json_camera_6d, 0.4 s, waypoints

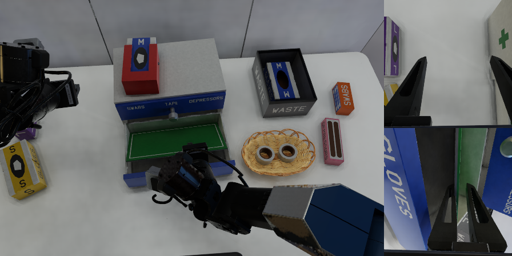R -3 49 658, -17 -46 87, -7 -87 -48, 14. L -281 -81 602, -9 -30 95, 99 -13 6, 71. Camera 686, 0 -47 -88
{"right": {"position": [-0.003, 0.049, 0.658], "rotation": [-0.982, 0.143, -0.119, -0.069, -0.875, -0.480], "gripper": 0.014}, "left": {"position": [-0.281, -0.081, 0.602], "rotation": [-0.102, -0.945, -0.310, 0.990, -0.126, 0.059], "gripper": 0.071}}

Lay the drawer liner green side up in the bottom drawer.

{"right": {"position": [-0.002, 0.051, 0.656], "rotation": [-0.983, 0.147, -0.111, -0.077, -0.876, -0.475], "gripper": 0.016}, "left": {"position": [-0.296, -0.074, 0.609], "rotation": [-0.107, -0.953, -0.283, 0.990, -0.130, 0.063], "gripper": 0.070}}
